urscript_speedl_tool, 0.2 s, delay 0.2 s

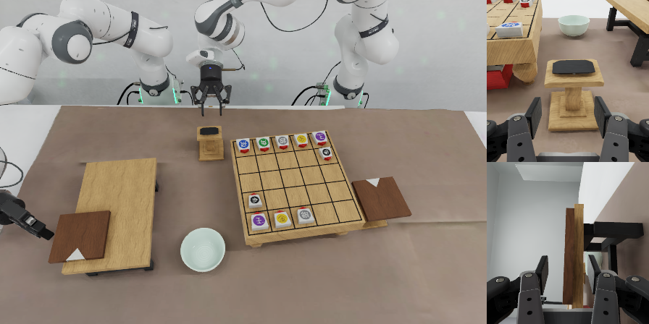R -487 746 322, 90 -1 -45, 0 100 -3, 45. L -94 763 758, 5 42 -91, -100 1 -5, 57. Camera 873, 1 81 59, 100 -2 0

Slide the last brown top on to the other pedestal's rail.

speedl(in_tool([0.000, 0.000, 0.000, -0.01, -0.01, 0.00]), a=5) # right
rq_move(126) # right
speedl(in_tool([-0.042, 0.004, 0.044, 0.02, 0.01, -0.02]), a=5) # left
rq_move(86) # left
